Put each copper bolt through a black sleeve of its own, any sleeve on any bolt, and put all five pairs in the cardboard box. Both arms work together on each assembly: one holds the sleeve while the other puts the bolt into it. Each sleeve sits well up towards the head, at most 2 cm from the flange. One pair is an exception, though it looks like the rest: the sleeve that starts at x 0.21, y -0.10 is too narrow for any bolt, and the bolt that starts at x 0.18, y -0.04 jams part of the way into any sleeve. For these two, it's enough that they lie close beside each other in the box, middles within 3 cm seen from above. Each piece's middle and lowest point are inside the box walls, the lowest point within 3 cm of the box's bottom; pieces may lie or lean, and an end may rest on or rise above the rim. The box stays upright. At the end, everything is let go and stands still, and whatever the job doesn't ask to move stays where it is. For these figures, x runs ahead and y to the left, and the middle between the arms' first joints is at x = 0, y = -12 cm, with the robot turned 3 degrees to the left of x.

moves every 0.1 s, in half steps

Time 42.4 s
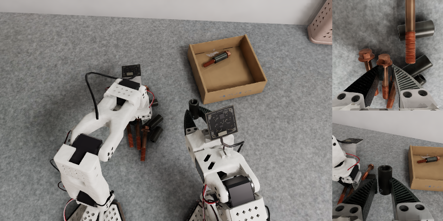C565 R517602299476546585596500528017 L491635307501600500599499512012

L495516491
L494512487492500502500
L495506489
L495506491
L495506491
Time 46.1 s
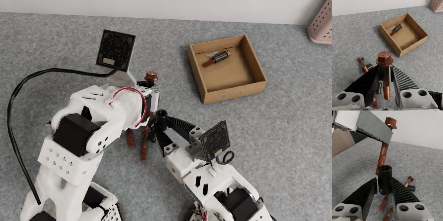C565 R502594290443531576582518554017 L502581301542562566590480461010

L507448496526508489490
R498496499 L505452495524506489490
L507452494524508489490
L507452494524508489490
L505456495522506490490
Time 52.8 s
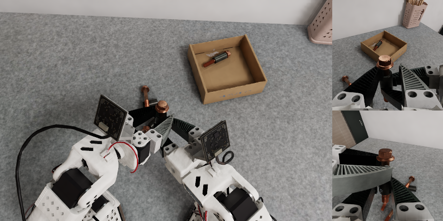C565 R502594290442531576582519554017 L506586291562535570578484439021

hold
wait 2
L484490496500496500500
L468480490500490500500
L475462492500492500500
L489448497500496500500
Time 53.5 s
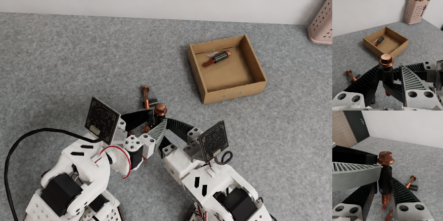C565 R501594290441531575581519555017 L503584289560539570579485441021

L494456500503496497500
L494476502507496494500
L494488502505496496500
L494488502
L494488502
L497488503
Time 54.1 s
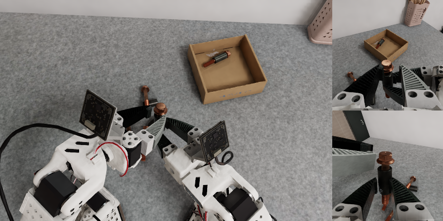C565 R501594290441531575581519555017 L503581289560539570579484441021

L496490501
L498492499
L498494501
hold
hold
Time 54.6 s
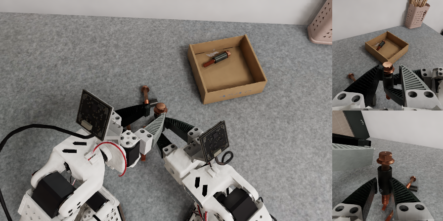C565 R501594290441531575581519555017 L502580290559537571580484442021

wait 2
L488494495494496502506
L474486489489490505506
R518510520495514491490 L481510507481486507500
R536518540492528486490 L494534529476482509500
R542518546491532484490 L498548536470482511500
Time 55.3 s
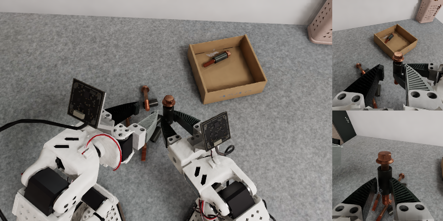C565 R506597295454537581589517543017 L498581292549549572587481454027

R542514544492530486490 L498548536470482511500
R542514546492528486490 L498546536472482510500
R547516549490528486490 L498544536471484508500
R547516549488526487490 L497544534473484508500
R547516549488524487490 L497544534475484507500
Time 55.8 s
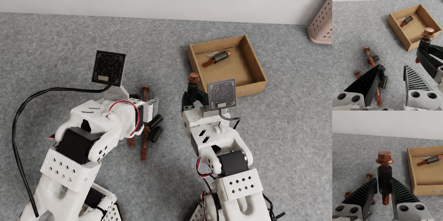C565 R518601308481550584598509517017 L497592301534569564594479473027

R530510533492514492490 L500530521483490505500
R530510533492512492490 L499524519485492504500
R542512546489516489490 L497528526481488505500
R540514541487514491490 L499526525482488503500
R538512539487512491490 L498526523484490502500
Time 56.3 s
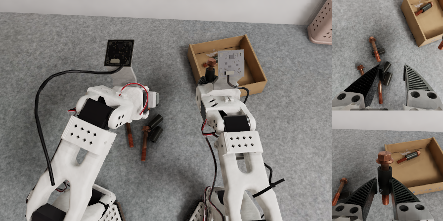C565 R527605318496560580600503503017 L497600307525581553597480486027

R544516546485512492490 L496530524483490505500
R543516544485510492490 L498528521481490505500
R543516544483508492490 L498526523482490503500
R545516548484508494490 L499528525480488503500
R542514544486508496490 L498528521481488505500
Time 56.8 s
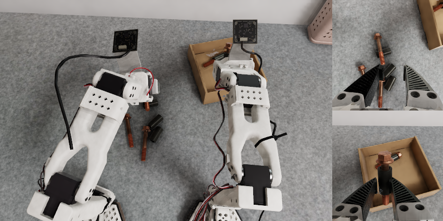C565 R537610329506570571600497494017 L496607313517589542598482497027

R542514544486506496490 L498528521481490505500
R545516548486504494490 L496532524479490506500
R543512544488504495490 L496528522481490505500
R529526538493502496490 L496526524481490505500
R517538533 L498528521481490505500
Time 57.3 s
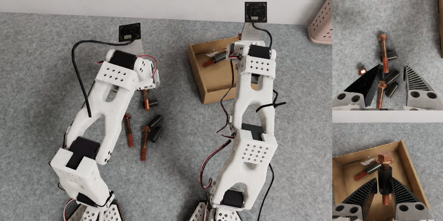C565 R547615340511578561599494490017 L496615319510596527599487508027

R513538525 L499524519485490504500
R511524516498500499490 L499514513490494503500
R507504509 L498518509494496502500
R502498501 L500524506494496502500
L500526506
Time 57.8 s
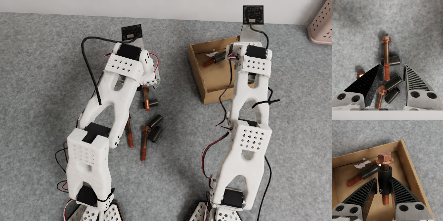C565 R549621343512579560599493489017 L495621322506598517599491515027

L500520506498498501500
L500516508
L500516506498498501500
L500514506498496501500
L500514506
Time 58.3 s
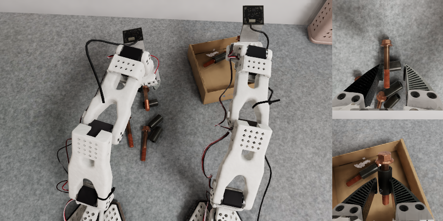C565 R549621343512579560599493490017 L495625323505599515598492517027

L500512506
L499506504
hold
hold
hold
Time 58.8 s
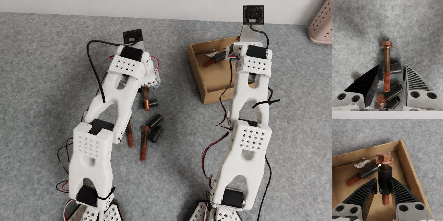C565 R549621343512579560599493490017 L495626324505599515598492517027

R495516504498498501490 L499520502496500501488
R491530505494496502490 L497532505496502501488
R489532505494496500490 L497532503498504501492
R493516504 L496516501
R497510505 L499518496
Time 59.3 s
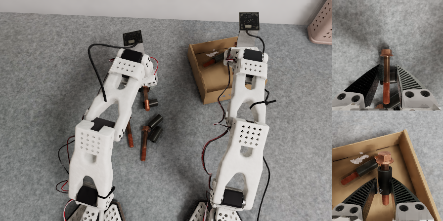C565 R549627343511582557599493491017 L495630326506598518598491518016

R497514503 L501524496494502502500
R497514503 L498526494494502502500
R497512503 L499522496
R497504503 L498522494
R497500503 L500524494494502502500
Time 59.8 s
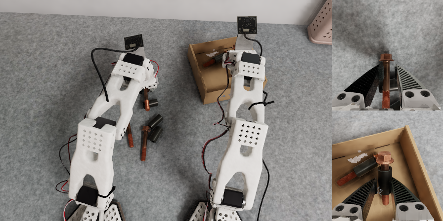C565 R549630344511582556599493491017 L495633327506598518598491518016

R497498503 L500522494494502502500
R497496503 L500516494
R497496503 L499508496
R496500501 L498506494
R496502499 L500506494
L498506494
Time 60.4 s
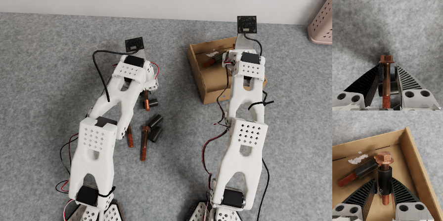C565 R549630344511582557599493491017 L495636327506598517598492518016

L498506494
R501494502 L500506494
R501496502 L499502498
R501496502
R501496502
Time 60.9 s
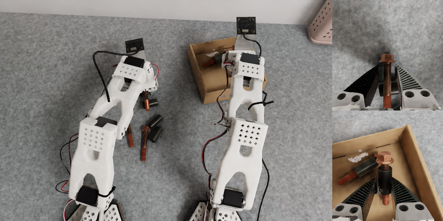C565 R549630344511582556599493491017 L495636326505599516598492517016

hold
hold
hold
R500500500498500501514 L500500500500500500484
R500500500498500501513 L500500500500500500484
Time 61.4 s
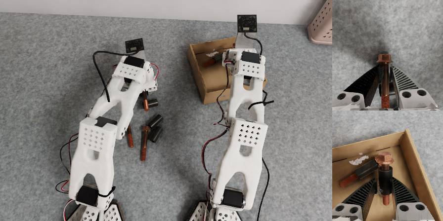C565 R549629345511580559599493491022 L495636326505599516598492517010

R499506498498500501511 L500500500500500500490
R499510496 L502500499500500500490
R499506498 L500500500500500500490
R499504498
R499504498
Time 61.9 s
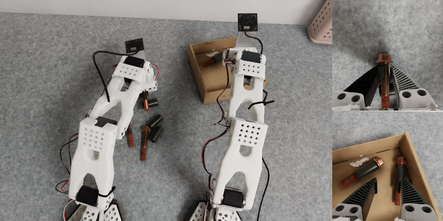C565 R549628345511580559599493491029 L495636326505599516598492517010

R498484492 L499468498
R494460487500498500500 L499436496504500499490
R480452472502504506500 L493428490515504496490
R464466454496512516500 L488428487528508494490
R476486467495510512500 L487468483514504498490
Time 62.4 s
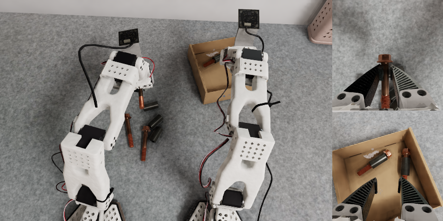C565 R544621338509582556599498488029 L493624323507597523599490513010

R472494468491510513500 L487474483516504498490
R457496456483516521500 L484458482528508496490
R466494468489512513500 L488468487520506498490
R469496469489512513500 L487472485518504499490
R457492456484518517500 L484458480527506499490
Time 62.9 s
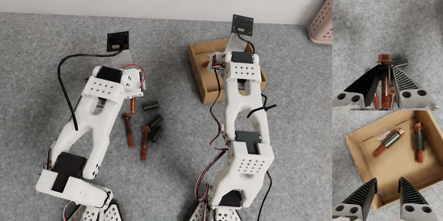C565 R536620331503588547597508478029 L490617319510592537599487506010

R467490470489512511500 L488466487520504498490
R469494469489512511500 L489470484518504499490
R457494456485516513500 L484458482527506501490
R463494465488512510500 L488464487523504500490
R465498464486512508500 L489470484519504501490
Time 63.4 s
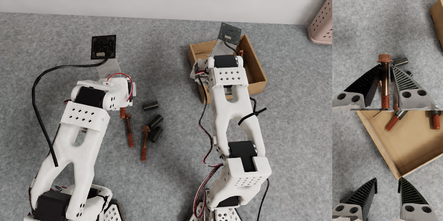C565 R526618321498593536593515467029 L487608314513584553599486498010

R454498453482514509500 L486464479523506502490
R457498458483512507500 L486468481521504502490
R460502459483512505500 L487470483519502503490
R454504455482512503500 L486466481521502502490
R454504455482508501500 L486466481521502502490
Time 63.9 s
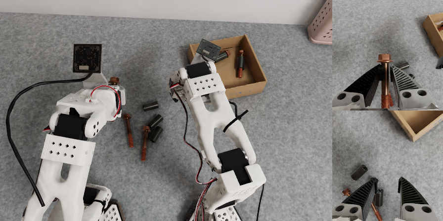C565 R512619309495598518588513455029 L484598309514570570599490491010

R455504457483508499500 L486466481522502504490
R455506457485508498500 L486468481520502505490
R461506463486506496500 L487472483518500503490
R475504476491504496500 L490480488511500503490
R483512484495504497500 L493482490511500503490
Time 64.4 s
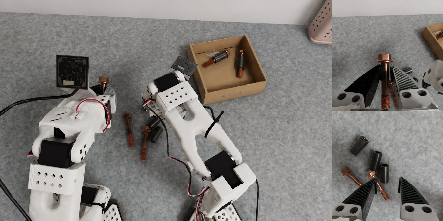C565 R503621300497600506587505450029 L481591305512559580599495489010

R486518487495504497500 L493478490513500503490
R489520489495504497500 L493478490511500503490
R491518490 L493480491511500501490
R493514491498502499500 L495482491511498501490
R494512493 L496484493509500502490
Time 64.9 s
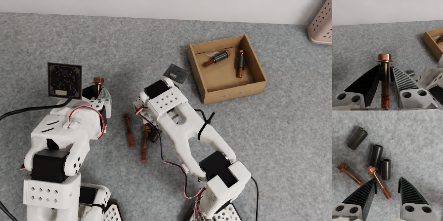C565 R500625298499600504586503450029 L480588303511554584599498488010

R494512493498502499500 L496484493507500502490
R493512491497504497500 L494484493509498502490
R494512493 L496480493511498501490
R497508497 L496484495508498500490
L497488497
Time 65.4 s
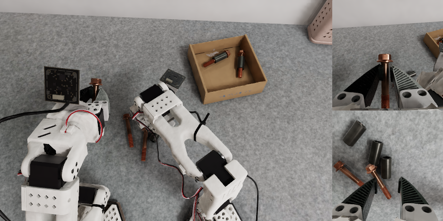C565 R499627296500600502586501449029 L479587302510552585599499488010

L499488498
L499488498
L499488498
L499488498
L499494498
